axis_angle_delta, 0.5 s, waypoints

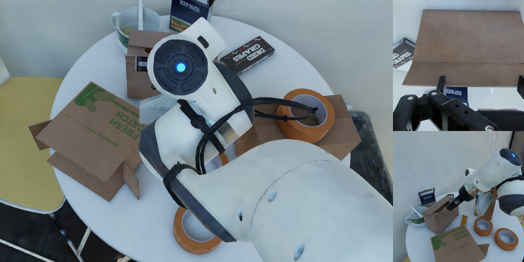R 683 118 189, 64 -6 -77, 7 100 -2, 87. Camera 152 183 824, 50 -14 -85, -7 -99 12

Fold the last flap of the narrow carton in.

position: 3.1 -0.2 -0.3; rotation: 0.54 -0.84 0.00 1.5; gripper: 8.8
